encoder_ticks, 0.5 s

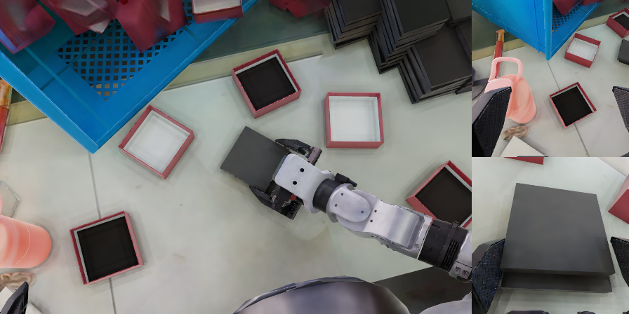R joints -17 -49 48 -15 31 11 -7, 267 -57 23, 67 57 -48, 71 -68 18, 82. L joints 35 63 101 -37 -58 85 -63, 163 281 265, 76 -30 -58, -36 -93 1, 82. Camera 111 34 714, 26 -6 -96, -23 -97 0
1858,1492,2598,1880,2399,2175,1967,82,2447,2769,3194,1627,1390,3014,1330,82

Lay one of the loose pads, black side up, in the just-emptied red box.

1844,1496,2562,1959,2500,2140,2077,82,2447,2769,3194,1627,1390,3014,1330,82
